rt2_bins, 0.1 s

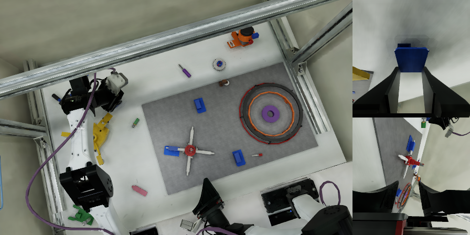R 132 -12 84, 88 27 -40, 37 16 91, 60. L 546 223 35, 30 -58 -76, 89 45 1, 35. Camera 233 70 956, 18 -5 -98, -28 -96 0

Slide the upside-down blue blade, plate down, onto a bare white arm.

0 129 128 130 138 130 125 111 128 127 132 128 128 128 255
